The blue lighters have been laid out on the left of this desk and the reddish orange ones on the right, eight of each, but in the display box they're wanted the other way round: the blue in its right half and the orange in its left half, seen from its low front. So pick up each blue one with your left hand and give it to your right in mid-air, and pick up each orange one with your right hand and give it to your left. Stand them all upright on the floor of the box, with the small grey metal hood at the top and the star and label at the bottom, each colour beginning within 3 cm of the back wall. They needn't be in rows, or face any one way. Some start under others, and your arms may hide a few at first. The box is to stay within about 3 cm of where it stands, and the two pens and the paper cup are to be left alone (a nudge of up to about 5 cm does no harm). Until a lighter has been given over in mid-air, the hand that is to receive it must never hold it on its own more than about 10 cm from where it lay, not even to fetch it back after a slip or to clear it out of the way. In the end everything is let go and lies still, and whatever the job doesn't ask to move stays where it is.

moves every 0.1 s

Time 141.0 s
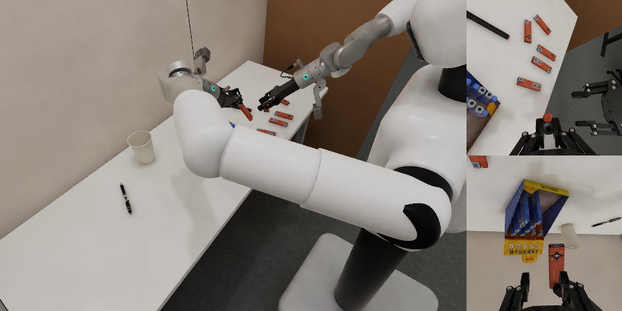C548 R521636431425565509481491402039e639563455 L502632428554566553580440493012e491570318

R523519526498503491500 L488503500499493504490
R521520526498503489500e513507500 L488503501499491506490
R520521527497503488500e508507501 L489502500499489508490
R517518526497503489500 L489502500499488509490
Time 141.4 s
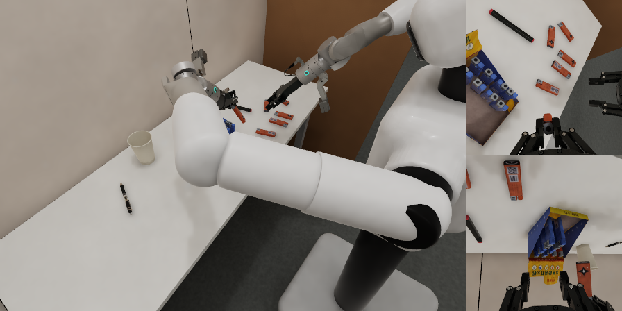C548 R530643442436576509476492403039e644564455 L497635428538572558586449507012e490569313

R518518526497503489500 L490502500499487509490
R519519526497503488500 L490503500499487509490
R520521527497503488500 L491503499498488508490
R520520526498503488500e497505502 L490504499498487508490
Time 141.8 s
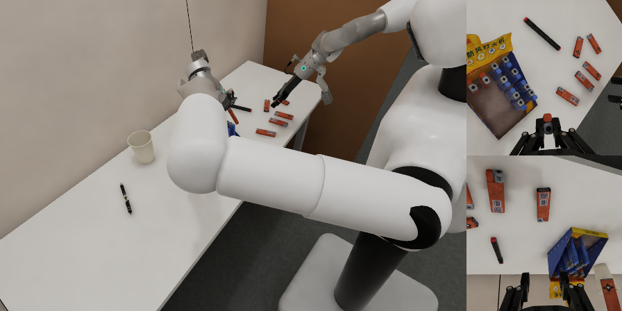C548 R537650452450586508471492405039e644564455 L492636429517577561588461525012e489567309

R521521526497503488500e495506502 L489505499498487509490
R518519525497503489500 L490506498498487509490e498507497
R518519526497503488500 L490506499498487509490e498512499
R520522524497503487500 L493506500499487508490
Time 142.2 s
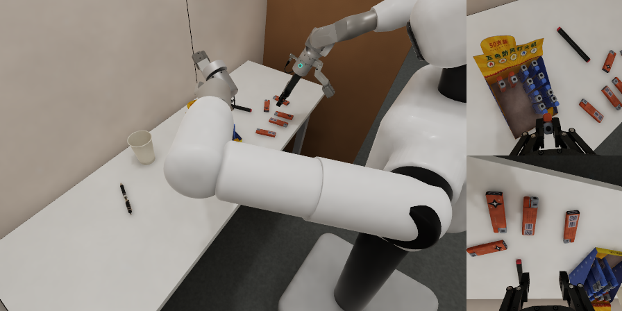C548 R544657463465593507466494406039e640565456 L486639428493580560586475544012e488568308

R521522525497503488500 L493506500498487508490
R520522523497503488500e486506502 L494507499498488508490
R514515515499502492500 L497505499498493505490e499518504
R508512510498502493500 L496506499498492504490e499523505
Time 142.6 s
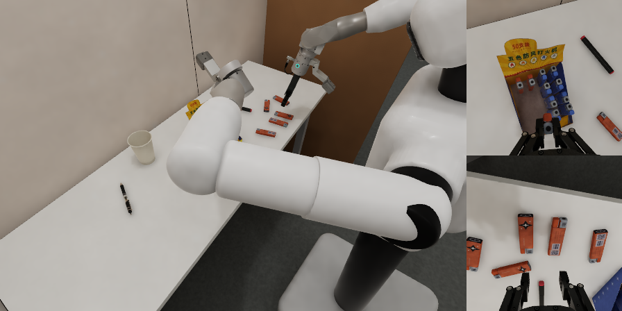C548 R551664471478597505462496408039e635567456 L483640428475579555581486557012e489571311

R508511510497502491500 L494506500499489505490
R507510509498501493500 L497506500499493504490
R508511507499501493500 L497506500499493504490e502515509
R510513506498502491500 L492507498498491506490e502519510
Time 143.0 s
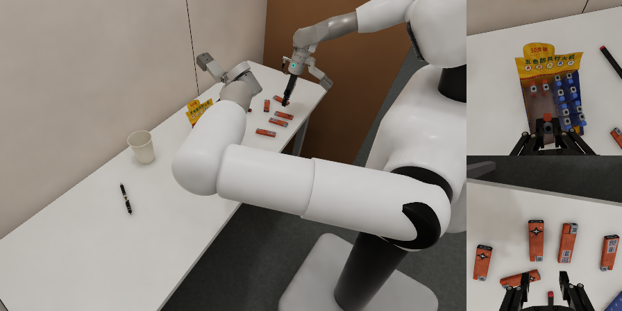C548 R553666475488599503459497409039e629567456 L479641428461577550574493567012e489577315

R508512505498502492500 L498507500499492504490
R506511503499501493500 L497506500499494503490
R505511500499501494500 L494505500499494503490
R505511499499501494500 L493506499499494503490
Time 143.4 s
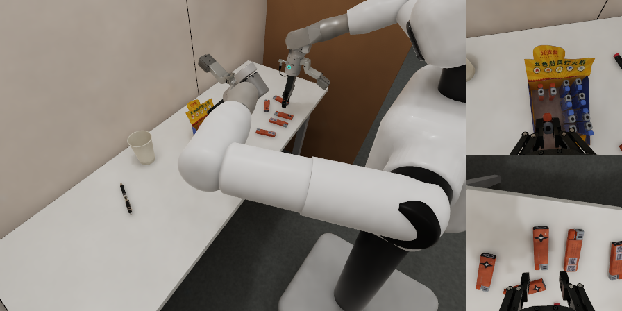C548 R554670476496600501457499410039e623568456 L478643428453575546568498574012e490580318

R505511500499501495500 L494507499499496503490e502510506
R504511500499501496500 L494507498499497502490e502510504
R504508499 L498505498
R504505498 L499502499
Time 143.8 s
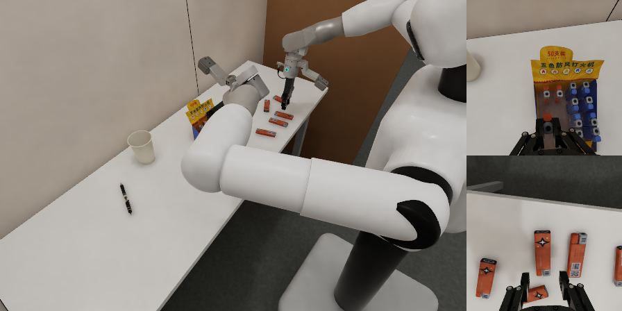C548 R554672476499600500456500410039e620569455 L476644428449574544565500576012e491582320

R504503499
R504503499
R504503499
R504504499
R503503499
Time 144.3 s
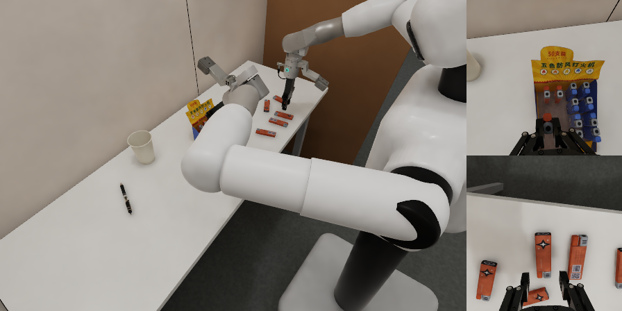C548 R555672476500600500456500410039e620569455 L476644428449574543565500576012e491582320

R502502499
hold
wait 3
R500507500 L496507504
R499513500 L493513507
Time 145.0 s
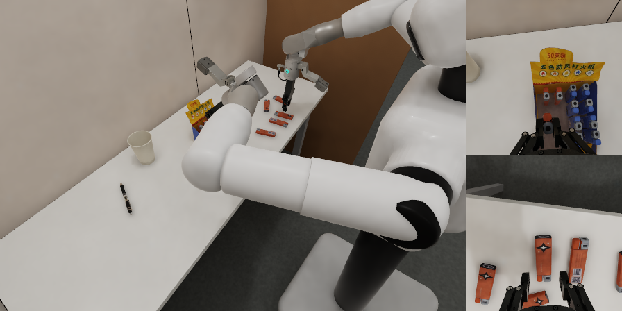C548 R555675476500600500456500410039e619571455 L475646429449574544565499576012e491583321

R499520500 L490523507
R498523500 L489527508
R499521500 L491532505
R498517500 L494533503
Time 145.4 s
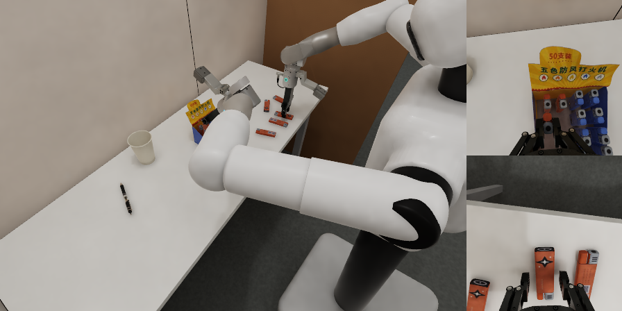C548 R555683476501600500456500410039e617575455 L471656432449574544565500576012e493588324

R498511500 L497532501e506521505
R497506500 L498530500e506521504
R497502501500500501461 L501523500
R497500500500500501461 L500515500
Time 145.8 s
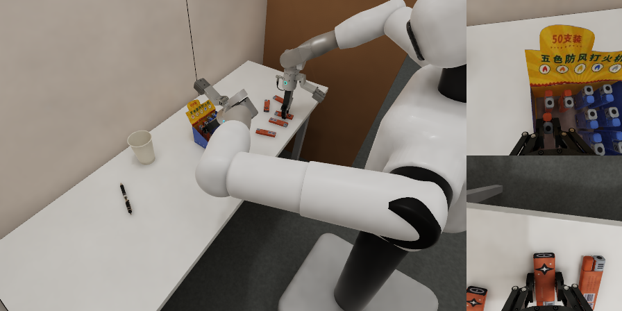C548 R555686476501600500457501410025e616576455 L470666433449574544565500576012e495594325

R497500499500500501474 L500509500
R497499499500500501476 L500507499
R497499499500500501476 L500504499
R497499499500500501476 L500503499
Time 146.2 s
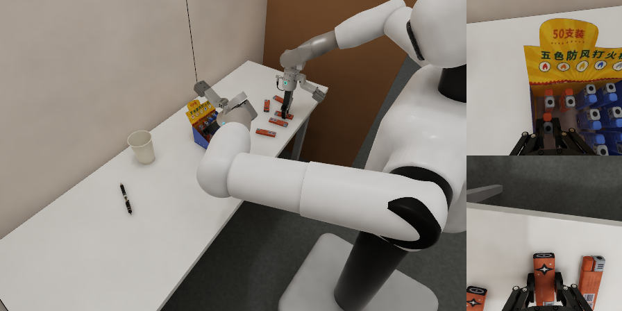C548 R555686476501600500457501410024e616576455 L470668433449574544565500576012e495595326

R497491499
R497482499
R494472499 L501501500499500500514
R491468496501500503490 L501501500499500500507
